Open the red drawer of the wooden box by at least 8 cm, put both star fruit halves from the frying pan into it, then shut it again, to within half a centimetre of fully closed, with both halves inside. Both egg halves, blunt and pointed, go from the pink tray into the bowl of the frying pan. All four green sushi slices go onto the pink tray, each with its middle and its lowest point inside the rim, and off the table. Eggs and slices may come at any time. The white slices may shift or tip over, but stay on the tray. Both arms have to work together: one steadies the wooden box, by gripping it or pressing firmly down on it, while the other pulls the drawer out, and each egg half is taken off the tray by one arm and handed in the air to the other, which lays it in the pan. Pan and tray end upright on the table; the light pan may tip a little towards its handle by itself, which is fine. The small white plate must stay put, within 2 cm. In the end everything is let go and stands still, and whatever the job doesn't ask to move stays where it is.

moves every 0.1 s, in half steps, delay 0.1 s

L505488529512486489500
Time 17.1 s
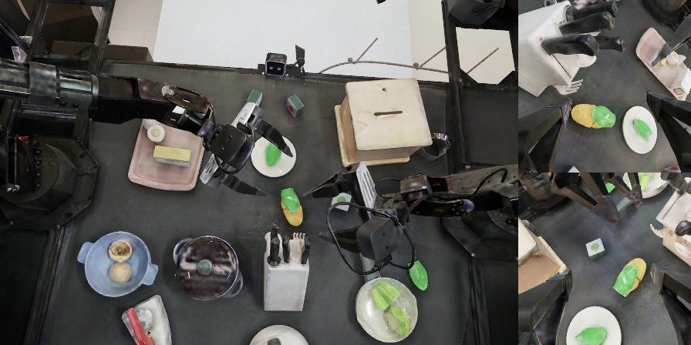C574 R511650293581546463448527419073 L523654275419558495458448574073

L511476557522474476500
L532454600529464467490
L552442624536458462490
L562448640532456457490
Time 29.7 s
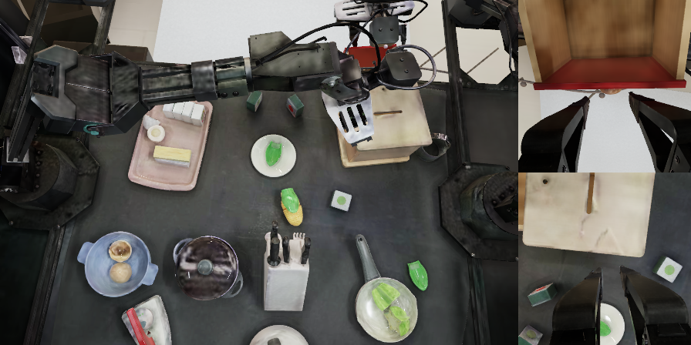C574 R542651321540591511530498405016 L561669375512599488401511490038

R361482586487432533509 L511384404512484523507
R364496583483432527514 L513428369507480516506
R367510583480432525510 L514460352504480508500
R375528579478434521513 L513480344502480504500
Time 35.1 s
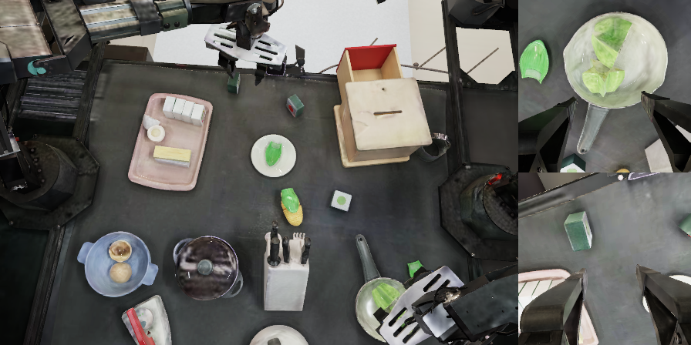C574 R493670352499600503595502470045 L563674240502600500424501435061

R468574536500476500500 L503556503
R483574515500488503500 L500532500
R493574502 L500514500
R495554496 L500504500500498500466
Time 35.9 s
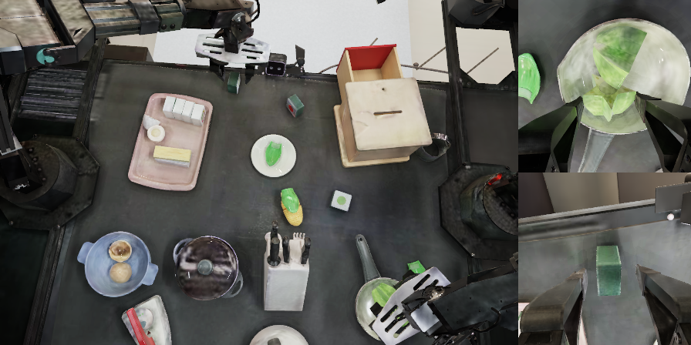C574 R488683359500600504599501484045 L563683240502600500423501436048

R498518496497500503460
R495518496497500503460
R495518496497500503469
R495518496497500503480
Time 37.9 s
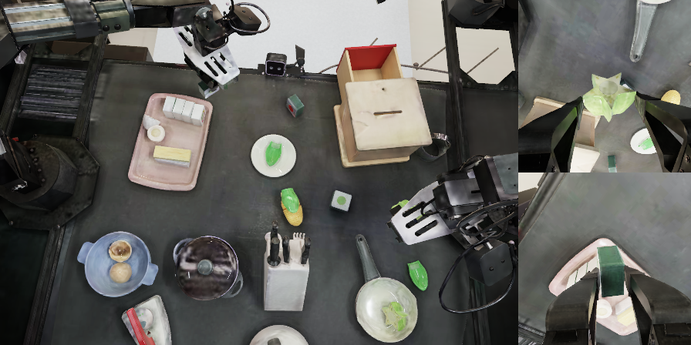C574 R475664343501600502556502417021 L564650278502600499412501452048

R445504415500592500490 L498492652500526500490
R444512414499592502490 L497494654502526501490
R460534435499566502490 L497494654502526501490
R474556456499542502490 L496494656502526501490
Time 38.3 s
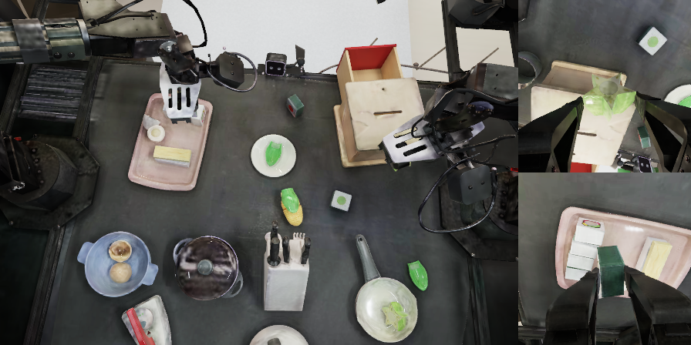C574 R465664330502600501502501400021 L564649304501600499406501465048

R488546477499520502490 L497494657502526501490
R496526489499508502490 L499494658502524501490
R501512493 L500494659502524501490
R501508493 L500494659502524501490
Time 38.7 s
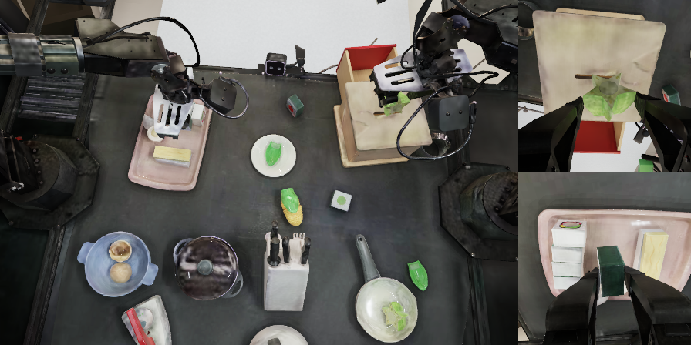C574 R462669327502600501490501400021 L563648331501600498403500478048

R501508493 L503524643501522498490
R501508493 L501552629503518500490
R501508493 L501568588503510500490
R501508493 L502570555502506501490
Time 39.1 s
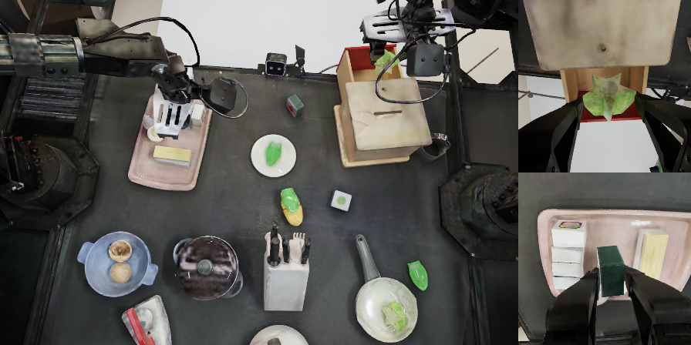C574 R462669327502600501490501400021 L563656355501600498401501490048

R501508493 L500542528
R501508493 L503520512
R499508494 L507504508
R500506497 L508502506
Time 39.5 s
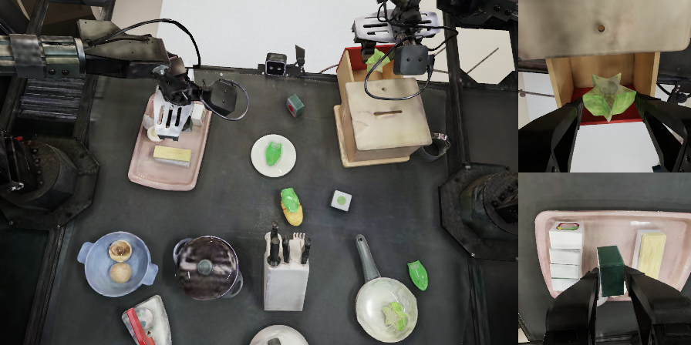C574 R462670326502600501489501401021 L562661358500600498401500490048

R500504500 L508500506
L508500506
L508500506
L508500506
L508500506
L505500504
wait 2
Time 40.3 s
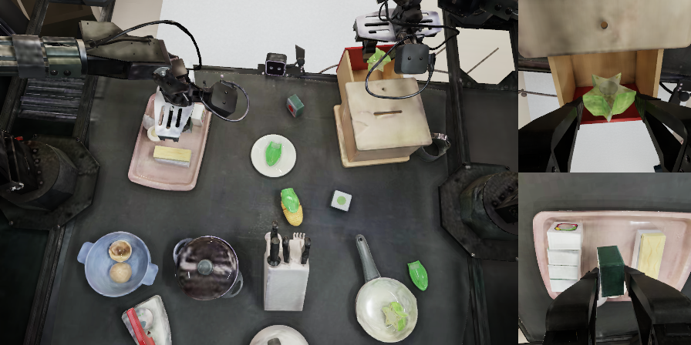C574 R462670326502600500489501401021 L563661359500600498400500491048

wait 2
R508520499500506500490 L502522507
R518540497500512500490 L501542511
R517556495500510500490 L500562516
R507566495 L500568516
R500558497 L501558511
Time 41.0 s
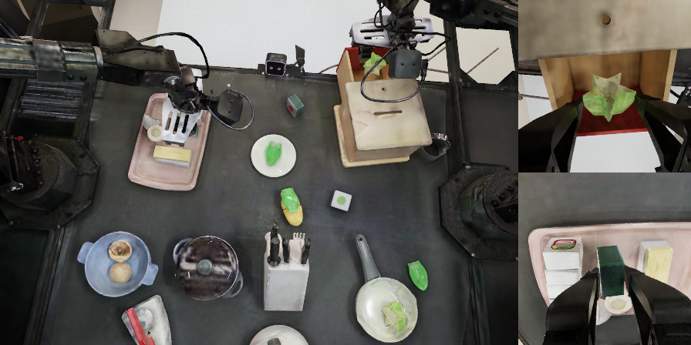C574 R465677326501600500484501401021 L563669361500600498400500491048

R500548497 L499546507
R500528497 L500526503
R498518496 L500512500
R498516496497500500514 L500502500500500500514
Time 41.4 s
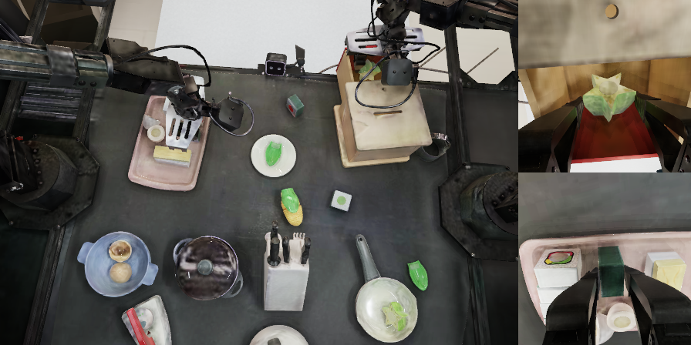C574 R465683326502600501484501401021 L563676362500600498400500491048

R498516496499500502514 L500500500500500500507
R497514495499500502511
R498506496
R498502496
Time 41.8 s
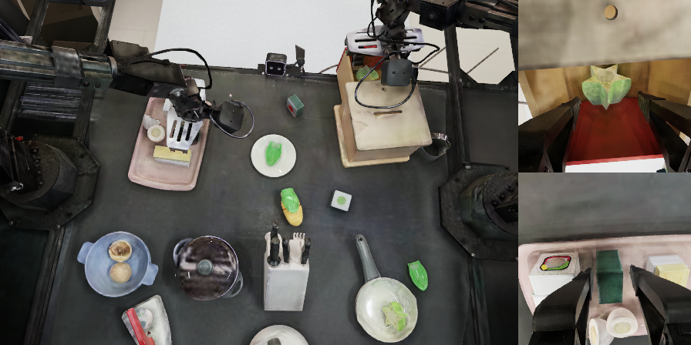C574 R465685326502600500483500401033 L563676362500600498400500491055

R497502497
R497502497
R498472499 L499466502
R498444499 L497434500
R531418512498512493500 L498384490
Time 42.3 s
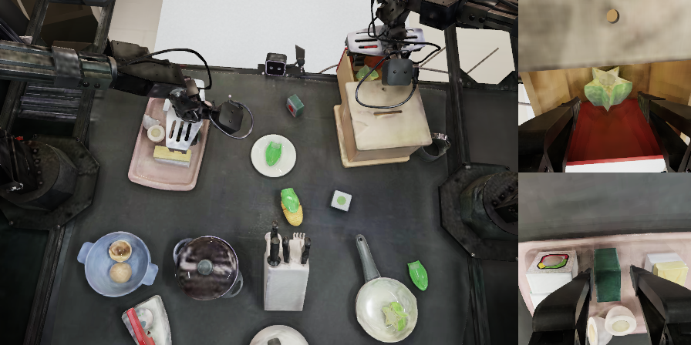C574 R464683325500600499483499401033 L563675361501600497400501491055

R566404527496524486500 L498350478505498504500
R599420543492538481506 L500364430506498502500
R619440557489546478506 L499392389506496502500
R629454563486548479505 L496440355503494503500
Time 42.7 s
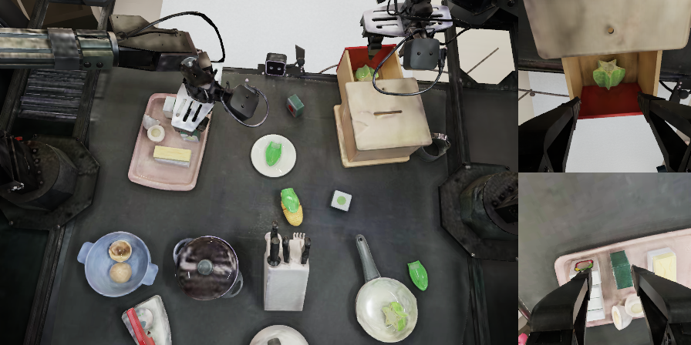C574 R476670329506600495463497407037 L565654354501600498400501491055

R632456562485548477500 L500474341502494501500
R630456561485550477500 L503492336
R630452561486550476500 L503498336500494500500
R629458560486550476505 L503500336499494502500
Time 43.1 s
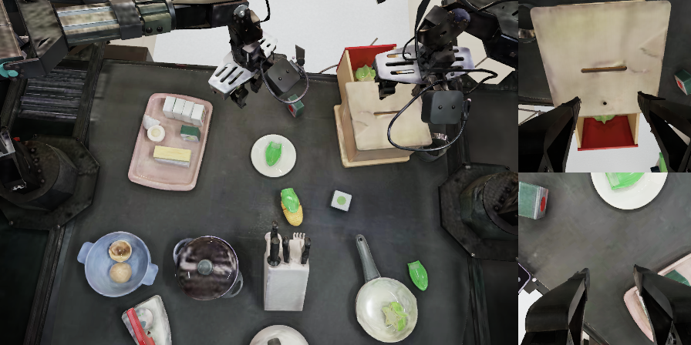C574 R499665339513597481434495425040 L565649327501600499401501490055

R629464560485550477505 L503502336
R591494543491534482500 L506502336500494500500
R553520527494520488500 L506502336498492499500
R527510514498508490500 L506504336498492499500
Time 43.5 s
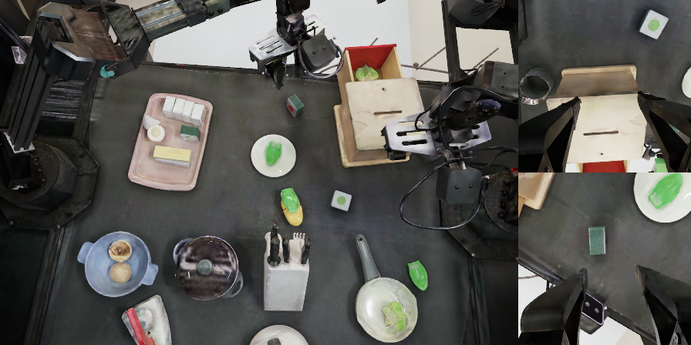C574 R518666348515594470416496446044 L566648298500600499401500488055

R514492508498502493500 L508508337498494499500
R507478508501500493500 L508514337500494500500
R503476505 L508518337500494500500
R502476507 L507528339498492499500
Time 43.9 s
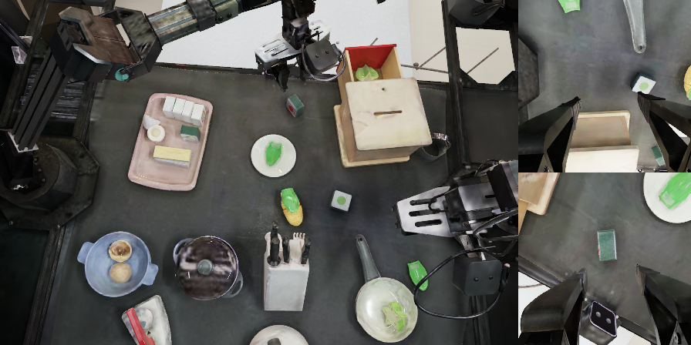C574 R520669348515593468415496448044 L567650270501600500401501487055

R501476506 L505530337498492499500
R501476506 L503536340
R501476506 L501542342
R501476506 L501558388
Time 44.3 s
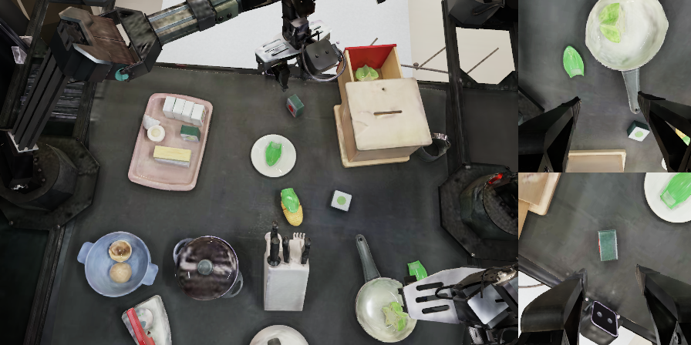C574 R520669348516593468414497448044 L569657243502600500401502484055

R501476506 L500570433
R501476506 L497546469
R501476506 L498524486
R501476506 L502506491
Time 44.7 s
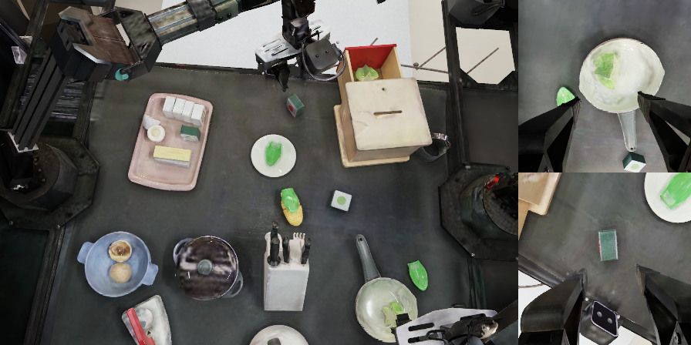C574 R520669348516593468415497448044 L568666232501600500401501483055

R500478503 L503504493
R502482501 L503502493
R501488498 L503502493
R500492500 L503502493
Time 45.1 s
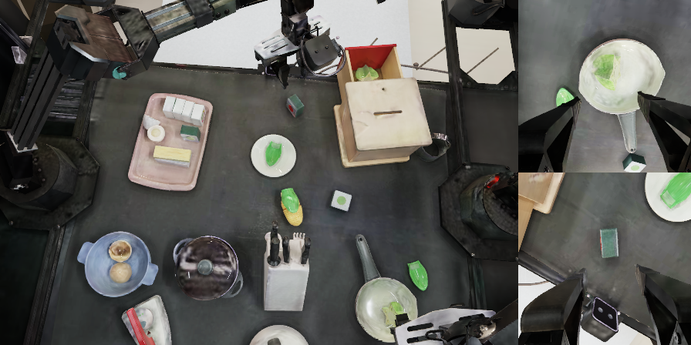C574 R520667349517593468415498448044 L568666232501600500401501483055

R500492500 L503502493
R500492500 L503502493
R500492500 L503502493
R500492500 L503502493
R500494500 L501500496
hold
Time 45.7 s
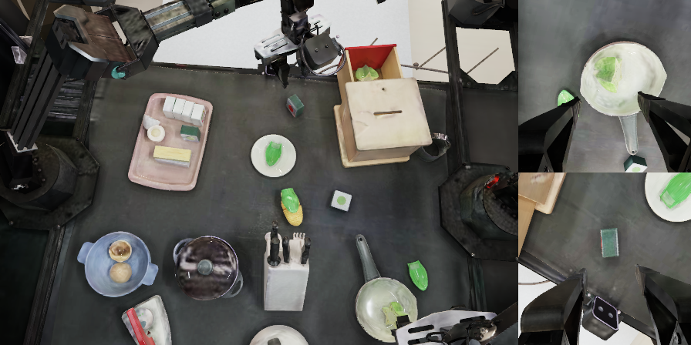C574 R520666349518593468415499448044 L569666231502600500401502483055

hold
hold
R503526493 L496526505
R506554487500498500500 L492550509500498500500
R512578476 L493574512
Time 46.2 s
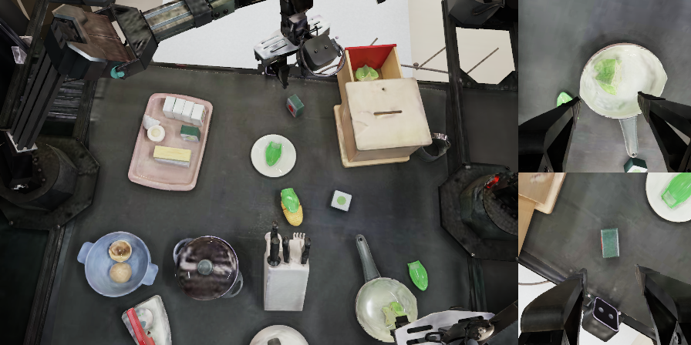C574 R520668349518593469415499447044 L569669231502600499401501483055

R515588468 L493584512
R516582464 L494576511
R513580464 L495564509
R506560474498500506500 L497538507
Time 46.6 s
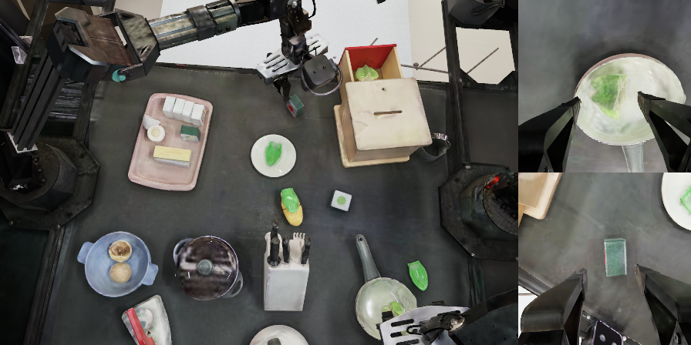C574 R523679346521593470416501446044 L568682232502600500402501482055

R501540483498500506500 L498518509
R499530489498500506460 L499506507500500500460
R497528488498502506460 L499502507500500500460
R497526488498502506470 L499502507500500500471
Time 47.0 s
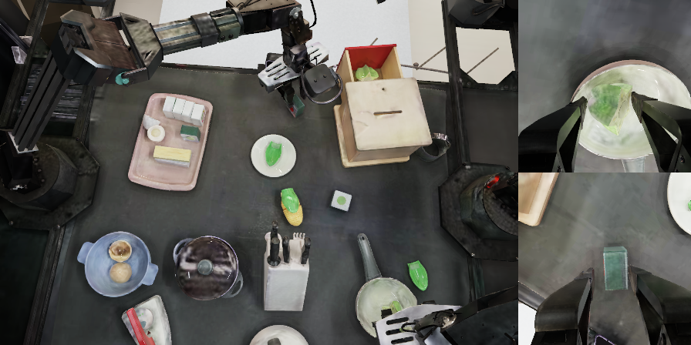C574 R523682345521593470416501446026 L568685232501600499402501483042

R497526488498500506479 L499502507500500500473
R499526489498500506479 L498500506500500500473
R499524489498502506479 L499500507500500500473
R499526489 L499500507
R499526489 L499500507
R499526489 L499500507
R499526489 L499500507
R499496489 L498466506
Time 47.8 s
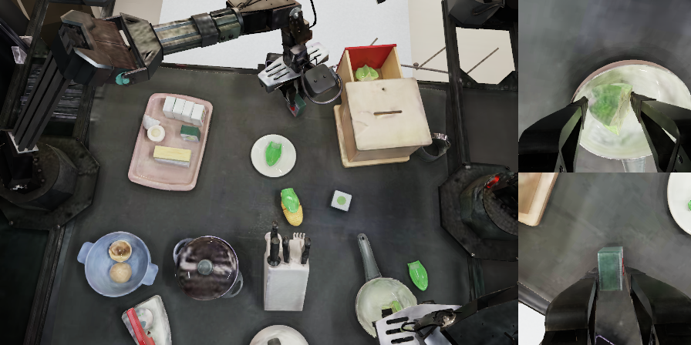C574 R523682345521593470416501446022 L568685232501600499402501483040

R499468489 L496436505
R469432478497490503490 L495396522
R441410465500478500490 L491368539
R411406451503468497490 L488368575495502503490
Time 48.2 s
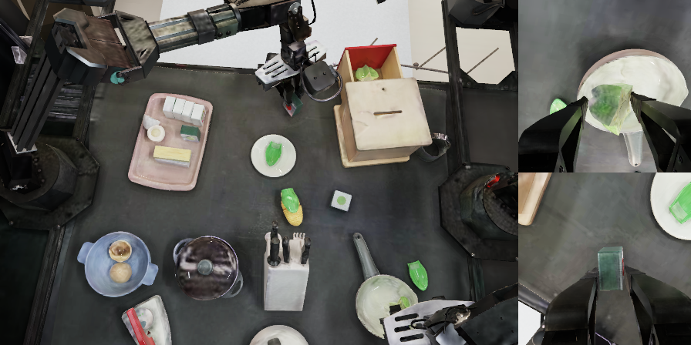C574 R519676343518593469418497443022 L569674235503600500402503482040

R390424442501464498490 L488380601493504502490
R377458439501462498490 L488402621492506501490
R369482436500462500490 L488414629493506499490
R366500434500462500490 L491440639494506501490
